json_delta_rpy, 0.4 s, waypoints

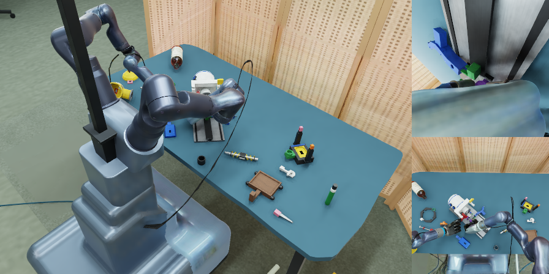R 412 54 41, 72 13 -68, -64 51 -58, 15, tips -9 94 113, -27 109 145, -30 77 98, -43 78 81, -58 81 72. L 411 122 80, 71 -69 10, 9 -6 -99, 22, tips -3 92 115, 15 111 146, 17 78 90, 32 83 76, 51 85 69. Camera -399 -758 994, 52 50 -69, 70 -71 1

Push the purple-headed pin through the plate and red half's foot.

{"right": {"position": {"x": -1.7, "y": 0.9, "z": 0.5}, "rotation": {"roll": 0.5, "pitch": 0.3, "yaw": 0.1}, "grip": 0.26, "thumb": {"thumb_x": -0.5, "thumb_y": -0.8, "thumb_z": 2.0}, "index": {"index_x": -0.1, "index_y": 1.4, "index_z": 0.5}, "ring": {"ring_x": -0.1, "ring_y": 0.0, "ring_z": 0.1}}, "left": {"position": {"x": 0.3, "y": -2.3, "z": 1.0}, "rotation": {"roll": -0.2, "pitch": -0.7, "yaw": -0.4}, "grip": 0.32, "thumb": {"thumb_x": 0.1, "thumb_y": -0.4, "thumb_z": 0.9}, "index": {"index_x": 0.0, "index_y": 0.9, "index_z": 0.3}}}
